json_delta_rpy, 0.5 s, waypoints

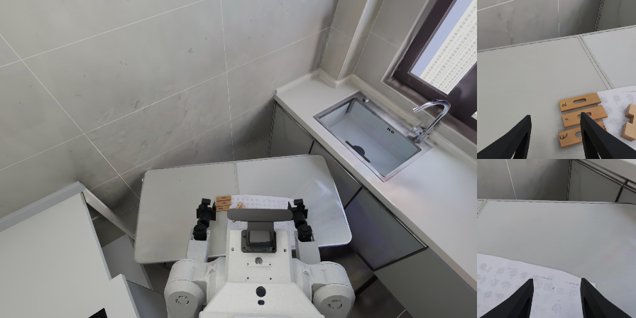R 456 -216 160, 91 11 -39, 12 -99 1, 43. L 454 236 150, 90 -10 -42, -12 -99 -2, 46. Camera -110 38 1445, 55 3 -83, 2 -100 -2

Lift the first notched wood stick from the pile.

{"right": {"position": {"x": 46.8, "y": 77.4, "z": -7.3}, "rotation": {"roll": -13.5, "pitch": 16.9, "yaw": 26.3}}, "left": {"position": {"x": 18.0, "y": -1.9, "z": -27.7}, "rotation": {"roll": 11.4, "pitch": 17.3, "yaw": -25.1}, "grip": 0.53}}
